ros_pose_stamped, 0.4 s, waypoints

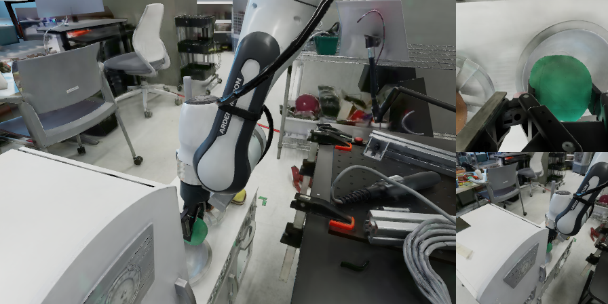R 590 126 84, 6 12 -99, 2 99 12, 51. Camera 331 515 620, 32 -77 -55, -92 -39 0
pose: {position: {x: 0.5897, y: 0.1262, z: 0.0840}, orientation: {x: 0.011, y: 0.998, z: 0.062, w: 0.032}}
gripper: {position: 0.0513}

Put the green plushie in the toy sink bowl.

pose: {position: {x: 0.6069, y: 0.1611, z: 0.0287}, orientation: {x: 0.012, y: 0.995, z: 0.088, w: 0.036}}
gripper: {position: 0.0112}
